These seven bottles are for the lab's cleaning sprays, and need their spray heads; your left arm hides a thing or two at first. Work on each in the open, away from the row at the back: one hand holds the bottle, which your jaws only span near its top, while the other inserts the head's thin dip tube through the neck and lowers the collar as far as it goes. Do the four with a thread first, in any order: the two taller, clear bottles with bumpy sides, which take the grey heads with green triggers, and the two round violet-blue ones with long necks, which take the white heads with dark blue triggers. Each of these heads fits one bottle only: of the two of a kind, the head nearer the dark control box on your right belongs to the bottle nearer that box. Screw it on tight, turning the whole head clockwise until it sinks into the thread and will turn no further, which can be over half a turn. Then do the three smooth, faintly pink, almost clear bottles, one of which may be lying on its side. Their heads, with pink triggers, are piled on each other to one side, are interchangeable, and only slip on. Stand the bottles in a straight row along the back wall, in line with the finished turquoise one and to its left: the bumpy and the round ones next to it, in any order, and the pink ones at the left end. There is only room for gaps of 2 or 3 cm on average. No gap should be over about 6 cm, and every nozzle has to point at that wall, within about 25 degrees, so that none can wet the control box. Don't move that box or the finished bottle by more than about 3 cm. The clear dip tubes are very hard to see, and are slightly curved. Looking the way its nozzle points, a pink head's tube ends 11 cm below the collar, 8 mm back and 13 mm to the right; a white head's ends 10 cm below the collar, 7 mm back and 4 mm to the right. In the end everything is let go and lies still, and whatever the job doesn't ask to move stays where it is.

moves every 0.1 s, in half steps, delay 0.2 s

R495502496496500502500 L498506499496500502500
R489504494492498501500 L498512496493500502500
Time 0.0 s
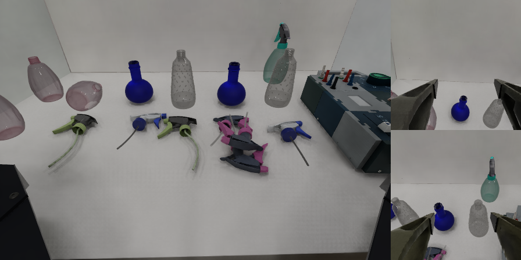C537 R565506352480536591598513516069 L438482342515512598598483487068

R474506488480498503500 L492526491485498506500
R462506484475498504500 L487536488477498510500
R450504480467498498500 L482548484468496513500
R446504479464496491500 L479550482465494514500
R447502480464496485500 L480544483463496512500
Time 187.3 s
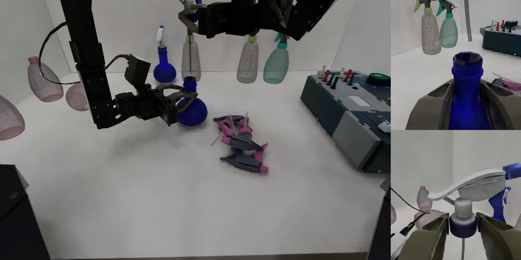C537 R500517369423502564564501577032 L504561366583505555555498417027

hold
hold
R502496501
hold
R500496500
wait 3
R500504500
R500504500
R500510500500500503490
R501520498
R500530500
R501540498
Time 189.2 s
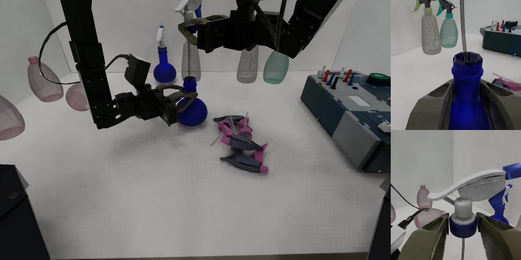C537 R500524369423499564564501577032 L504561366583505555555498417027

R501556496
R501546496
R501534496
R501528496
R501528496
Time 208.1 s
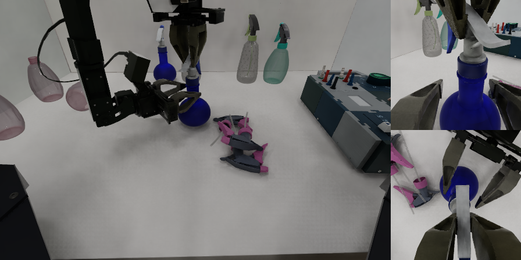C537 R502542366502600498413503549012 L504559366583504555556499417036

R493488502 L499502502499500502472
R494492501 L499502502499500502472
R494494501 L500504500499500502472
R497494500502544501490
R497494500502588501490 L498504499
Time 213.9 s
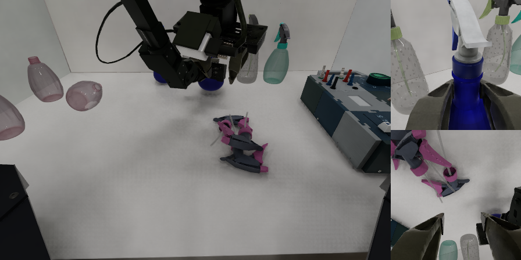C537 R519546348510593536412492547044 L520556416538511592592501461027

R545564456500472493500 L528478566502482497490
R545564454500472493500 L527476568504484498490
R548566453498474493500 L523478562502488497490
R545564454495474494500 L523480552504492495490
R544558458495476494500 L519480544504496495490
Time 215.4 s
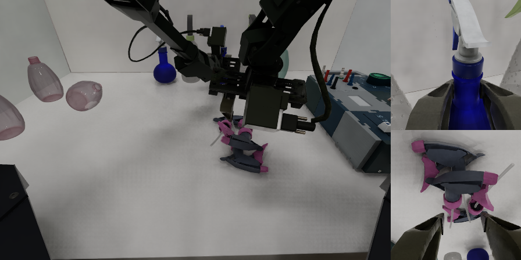C537 R530562335499592538402492519044 L529560434527511595596500472027

R508508496 L494490515
R504502498 L492490514
L492490514
L492490514
L492492511
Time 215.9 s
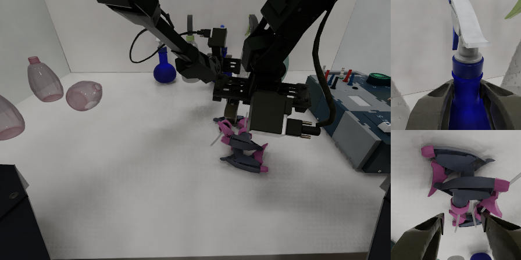C537 R531563334502593537402494519044 L529560435527510596596500472027

L493492510
L492490511
L493490510
L493492510
L493492510
L495494506
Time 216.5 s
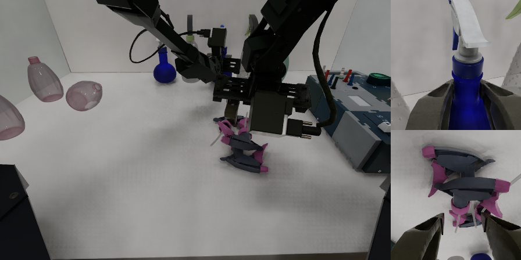C537 R531563334502593537402494519044 L529560436527510596596500473027

L500492503
L504490501
L507494498
L507494498
L506492499
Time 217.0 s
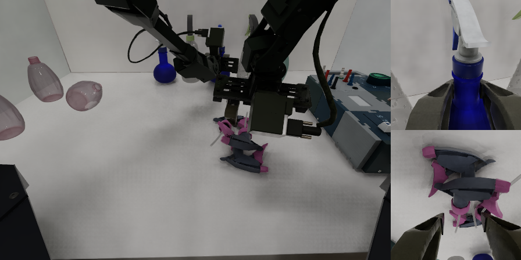C537 R532564334502593537402494519044 L527560437526509596596500473027

L507492498
L507496498
L507496498
L505498496
L504496498
L502498497
L504498498
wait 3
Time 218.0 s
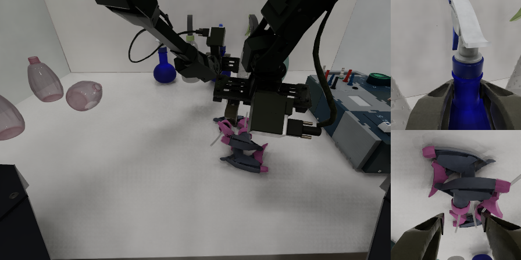C537 R532564334502593537402494519044 L528560437527509596596500473027

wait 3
L500498500500500500529
L500498500500500500529
L500498500500500500524
L500500500498500499506
hold
hold
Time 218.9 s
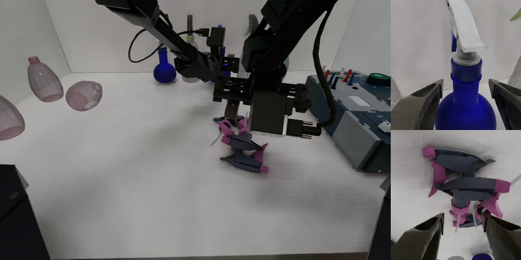C537 R532564334502593537402494519044 L528560437527509596596500473055

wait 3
L500498500
L500494500
L498492499
L498488496
L495484484
L492486474
L490482457
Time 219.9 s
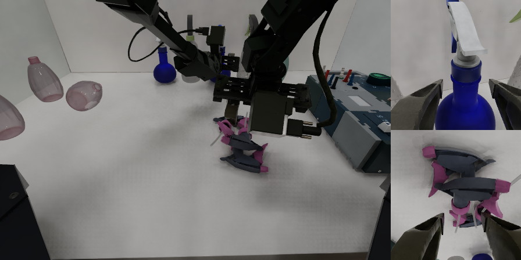C537 R532564334502593537402494519044 L527558435527510596596500473055

L488476446
L482480437498502503500
L476482435495502504500
L462490447485504506494
L451496458477504508494
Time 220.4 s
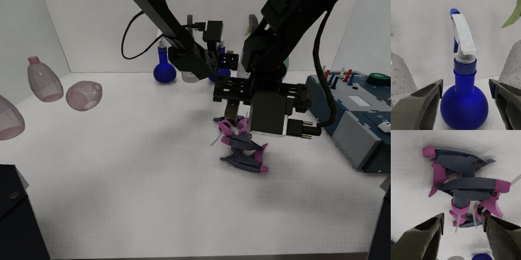C537 R532564334502593537402494519044 L523553423528512595596500472054

L436506475466506509500
L421516489460504510500
L412518497457502510500
L412516497456502509500
L413518493455502506500
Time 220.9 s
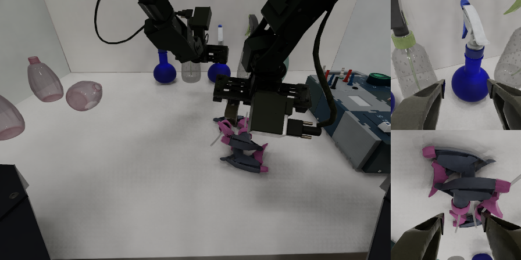C537 R532564334502593537402494519044 L513553418531535589595498468050

L412520491455502506500
L407522491454500508500
L407520491454500508500
L406522489452498507500
L406520489452498507500
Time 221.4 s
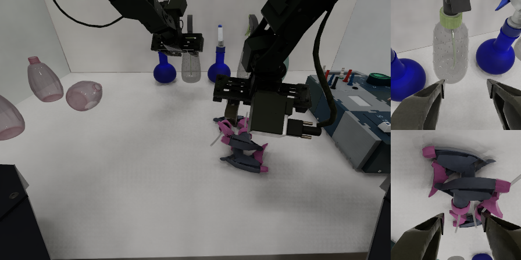C537 R532564334502593537402494519044 L496554417530563571594492468050

L405514494456498509500
L405510497457498510500
L436506499474498505500
L436508499472496504500
L432508497465496506500
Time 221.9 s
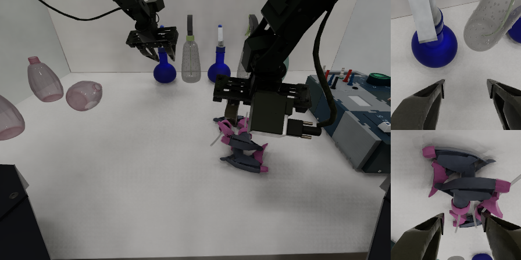C537 R532564334502593537402494519044 L477556414525584548595487472050

L412514494458496509500
L402522494454494511500
L400528490453492512500
L403526490453492512500
L406526489454492511500
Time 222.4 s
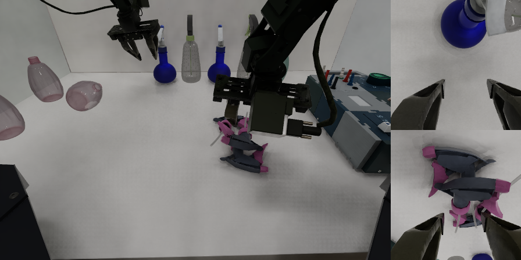C537 R532564334502593537402494519044 L462555413519595524597486478050

L407526488454492511500
L404526488455490514500
L404524488455488514500
L434522491470492510500
L437522491473492510500
